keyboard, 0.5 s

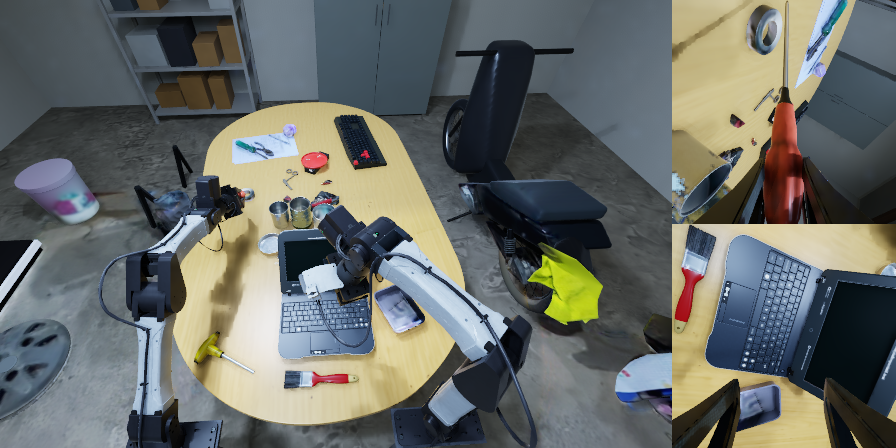R 1 617 357, -28 94 19, -36 -28 89, 60. L -336 715 772, 18 46 87, -33 -81 49, 26. Camera 873, 0 75 67, 100 0 0

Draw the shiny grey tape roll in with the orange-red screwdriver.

L> w1 x26
